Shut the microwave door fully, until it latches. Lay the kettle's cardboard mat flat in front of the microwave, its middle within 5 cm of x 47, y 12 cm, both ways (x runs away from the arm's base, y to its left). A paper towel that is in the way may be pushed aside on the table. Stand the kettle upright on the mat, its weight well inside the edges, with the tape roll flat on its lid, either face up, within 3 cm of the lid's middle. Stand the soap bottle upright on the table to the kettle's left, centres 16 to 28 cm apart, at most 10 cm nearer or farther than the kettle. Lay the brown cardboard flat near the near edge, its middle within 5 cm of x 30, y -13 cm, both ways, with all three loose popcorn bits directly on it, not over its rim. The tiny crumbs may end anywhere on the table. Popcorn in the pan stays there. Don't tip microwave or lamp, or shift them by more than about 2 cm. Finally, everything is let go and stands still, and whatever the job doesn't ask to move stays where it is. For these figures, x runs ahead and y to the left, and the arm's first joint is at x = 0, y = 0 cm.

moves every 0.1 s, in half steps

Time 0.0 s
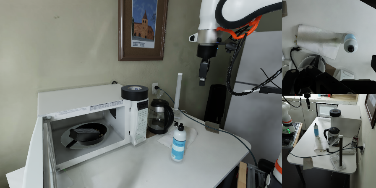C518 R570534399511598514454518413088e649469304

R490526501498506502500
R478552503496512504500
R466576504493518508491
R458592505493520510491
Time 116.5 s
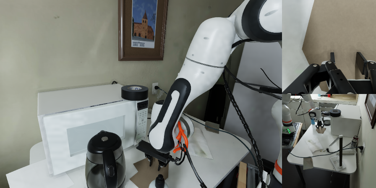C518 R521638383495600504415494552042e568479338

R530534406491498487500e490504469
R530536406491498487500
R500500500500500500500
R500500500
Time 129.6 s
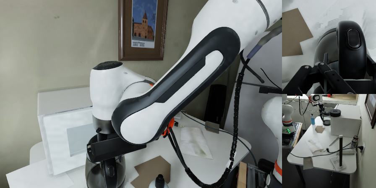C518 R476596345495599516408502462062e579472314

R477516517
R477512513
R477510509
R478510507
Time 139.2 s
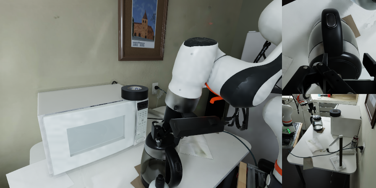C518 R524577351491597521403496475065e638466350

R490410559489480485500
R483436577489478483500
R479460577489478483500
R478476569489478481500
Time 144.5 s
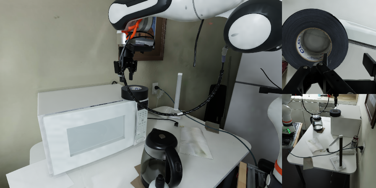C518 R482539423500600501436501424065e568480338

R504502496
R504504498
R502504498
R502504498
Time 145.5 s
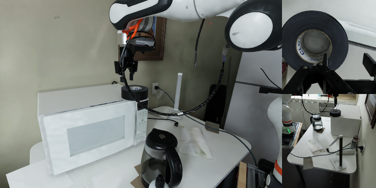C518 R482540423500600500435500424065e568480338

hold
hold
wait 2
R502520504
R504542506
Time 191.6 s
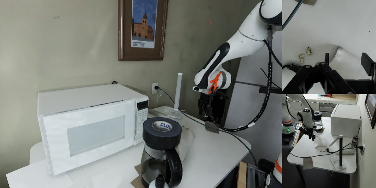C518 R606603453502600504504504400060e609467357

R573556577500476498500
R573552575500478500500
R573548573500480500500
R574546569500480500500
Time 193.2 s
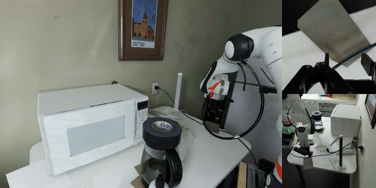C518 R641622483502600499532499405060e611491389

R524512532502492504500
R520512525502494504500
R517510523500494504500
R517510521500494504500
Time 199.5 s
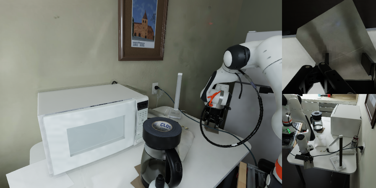C518 R643639486499600504552504415060e616500396

R471548414488480497500
R473546414488480497500e515484491
R473544414488480497500e519482489
R473544414490482499500
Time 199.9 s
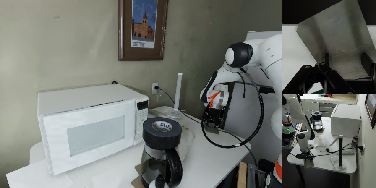C518 R641639483500600504560503420060e617498395

R475542414490484499500
R475542414490482499500
R475542416490480499500
R475542416490480499500e523484489
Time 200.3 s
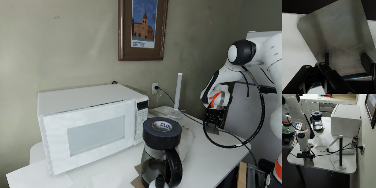C518 R640639481500600503566503425060e619497394

R475542416490480499500e529484488
R475540414490482499500
R479540420490488499500
R481540425492492499500
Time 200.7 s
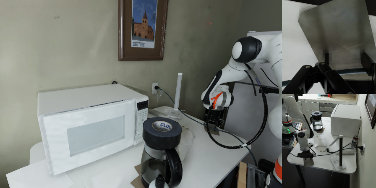C518 R639639478499600503572502430060e622495393

R484540431492494499500
R486540435492496499500
R500500500500500500500
hold
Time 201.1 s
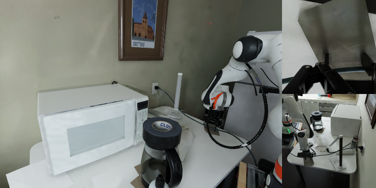C518 R638639478499600503572503431060e623494392

R500498500
hold
R498500496
R498500496
R498500496
R498500496
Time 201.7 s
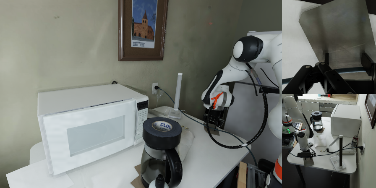C518 R638639478499600503572503431060e623494392

R500500496
R500500496
R500500496
R500500496
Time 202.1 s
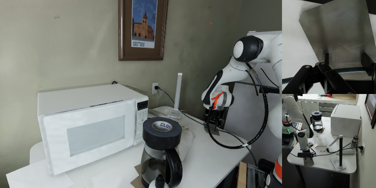C518 R638639478499600503572503431060e623494392

hold
hold
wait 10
R500476498
R500454498
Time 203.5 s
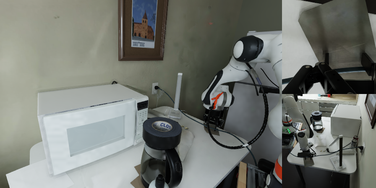C518 R638639478499600503572503431060e623494392

R500428498
R500406498e513444455
R493404486498496500483e511438447
R484412471498494500483
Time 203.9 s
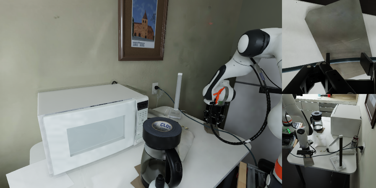C518 R638629478500600502573502432052e624489388

R473446456496492500463
R467476452496490500474
R467496456496490500477
R478512473498494500484
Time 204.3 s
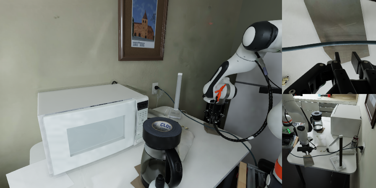C518 R634626471499600499576500435023e624484383

R489516489500496498493
R496516502e512506505
R499516512e515510509
R499518516
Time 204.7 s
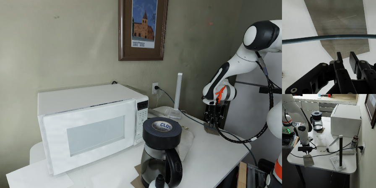C518 R633628468500600497577498436020e625484383

R503522518
R503524518
R503522520
R501516520
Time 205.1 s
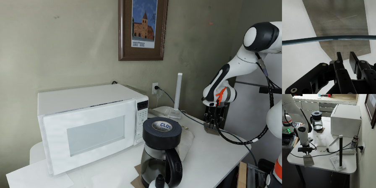C518 R633631468500600497577498436020e626485384

R501510522
R503506522
R503504522
R503504522
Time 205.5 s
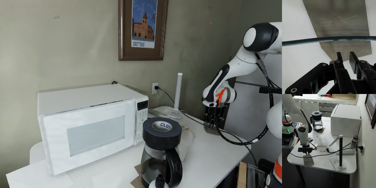C518 R633631468500600498577499436020e626485385

R503504518
R501504516
R501504512
R501502510
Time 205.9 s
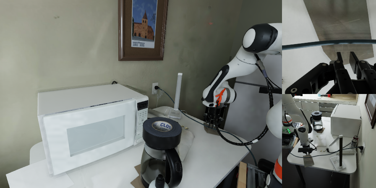C518 R633631470500600500577500436020e626486385

R500500506
hold
hold
hold
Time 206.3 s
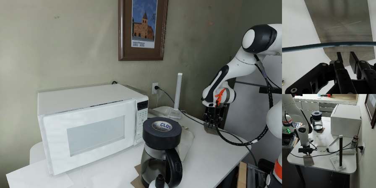C518 R633632471500600500577500436020e626487386

hold
R500500496
R500500496
R500500496
R500500496
R500500496
R500500496
R500500496
R500500496
R500500496
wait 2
R500512496
R500530498
R500536498
R500538502
R501532508
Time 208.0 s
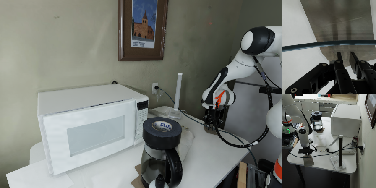C518 R633636469500600498577499436020e626488387

R501528514
R503524516e515520515
R503524518e517520515
R503528520
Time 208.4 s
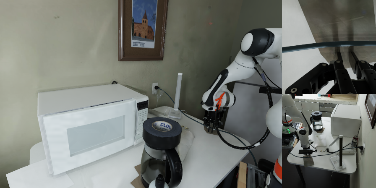C518 R633638468500600497577498436020e627490388

R503534518
R503542518
R503548518
R501552516
R501556516
R497554510
R496554506
R494552500
R490550495
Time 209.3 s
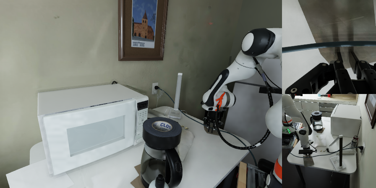C518 R633638468500600498577498436020e628490388

R489548489
R487544485e509518515
R483544479e507516512
R482542475
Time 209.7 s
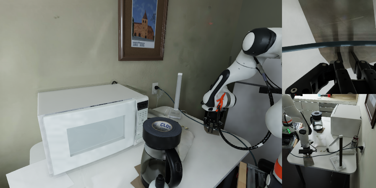C518 R633638468501600499577499436020e628489388

R480540469
R478540465
R474538460
R473540454
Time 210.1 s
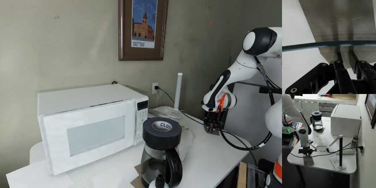C518 R633638468501600502577500436020e629489387

R471540450
R468540444496500504500
R466538440494500504500
R466540438494500504500
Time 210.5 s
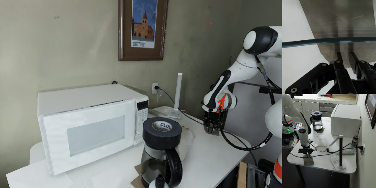C518 R632638467501600503577501436020e628488387

R466540438494500504500
R468544438494500504500
R468544436494502502500
R468542436492502501500
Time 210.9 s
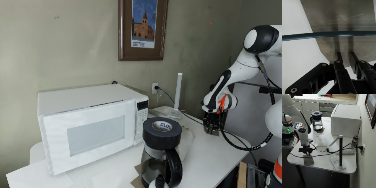C518 R630638465501600503577501436020e628487386

R466540434492500501500
R466538432492500501500
R466536432492500501500
R468538432492500501500
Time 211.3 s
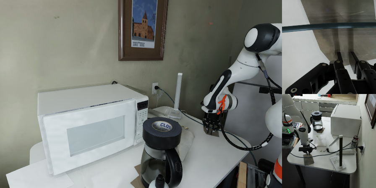C518 R629638462501600503577501436020e628486385

R468540434492500501500
R470540436494500502500
R470538436494500502500
R470538434494500502500
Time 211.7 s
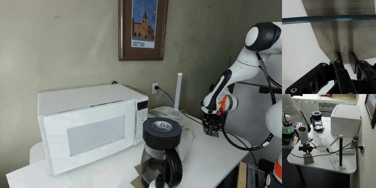C518 R627638460500600503577502436020e627485384

R468538432492500501500
R468538432492500501500
R470538434492500501500
R470538434492500501500
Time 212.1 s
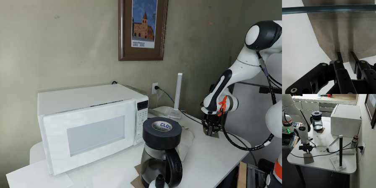C518 R626638458500600503577502436020e627484383

R470536434492500501500
R470538434492500501500
R470538434492500501500
R470536434494502502500
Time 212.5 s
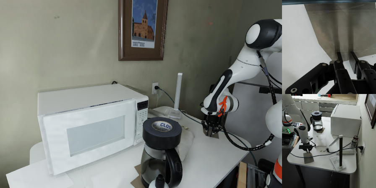C518 R624638455500600503577502436020e626484383

R470538434494502500500
R470540434492500499500
R470540434492500499500
R472540434492500499500
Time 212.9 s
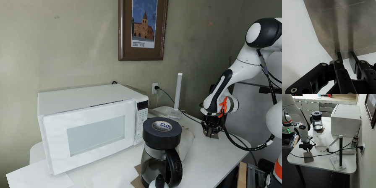C518 R622638453500600503577502436020e625483382

R474542434492500499500
R476542432492500499500
R476542432492500499500
R476540432492500499500
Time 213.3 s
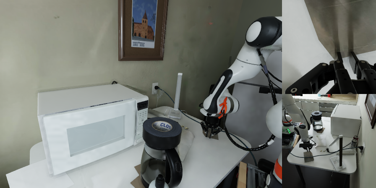C518 R621638451500600503577502436020e625482381

R476540430492500499500
R476540430492500499500
R480540435492500499500
R484538439492500499500
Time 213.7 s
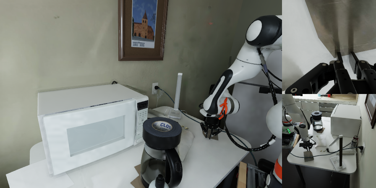C518 R619638449500600503577502436020e624481380

R486534443492500499500
R487536447492500499500
R500500500500500500500
R500500500
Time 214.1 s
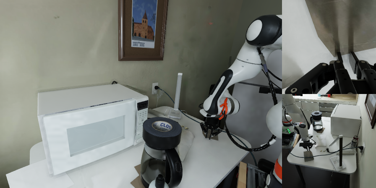C518 R619638448500600503577502436020e624481380

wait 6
R500474500
R500452502
R513452523
R525456544498500500500
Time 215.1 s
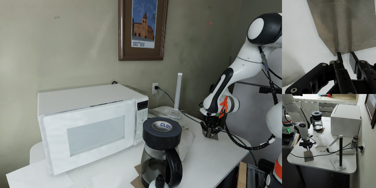C518 R619636449500600503577502436020e624480379

R538472565
R545490579
R547506587498498502500
R546520591496498502500
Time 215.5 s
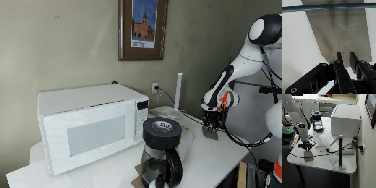C518 R626632458501600502576500435020e626481380

R542530591
R540532589496498504500
R528534570
R519532551
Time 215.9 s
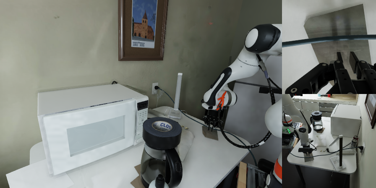C518 R632636468501600500575499434020e629487386

R506532534
R499528522
R497526518
R497528516
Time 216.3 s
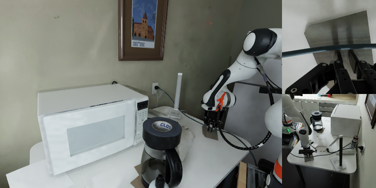C518 R633638470501600500575499434020e630490388

R497536514
R497542512
R497546512
R497552512
R495556512
R495560512
R494560506
R492560501
R488558495
R487556491
R485556485
R481556481
R479554477
R478552471
R476550466
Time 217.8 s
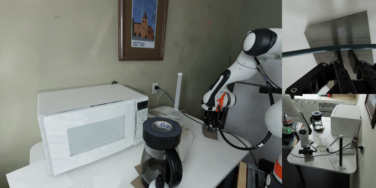C518 R633638470501600501575500434020e630490388

R472546460
R471544456
R469542450
R467542446496496502500
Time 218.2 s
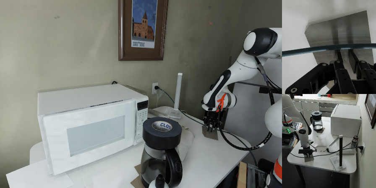C518 R633638470501600503575501434020e629489388

R466542442494496502500
R464542438492496501500
R464544436492498501500
R466546436492498501500
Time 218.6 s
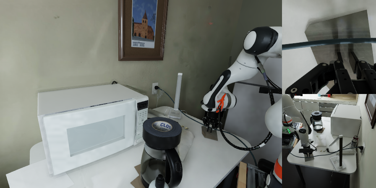C518 R631638468501600503576501435020e629489387

R466546434492498501500
R468544434492500501500
R468544432492500501500
R468544430492500501500
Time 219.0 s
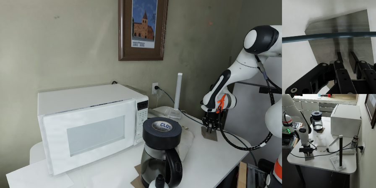C518 R629638466501600503576501435020e628488386

R468542430492500501500
R468542430492500501500
R468542430492500501500
R470542430492500501500
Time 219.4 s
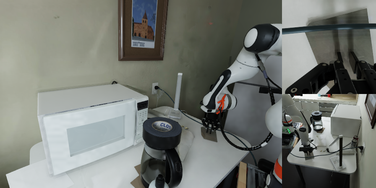C518 R628638464501600503576502436020e628487385

R470542430492500501500
R470540430492500501500
R470538430492500501500
R470538430492500501500
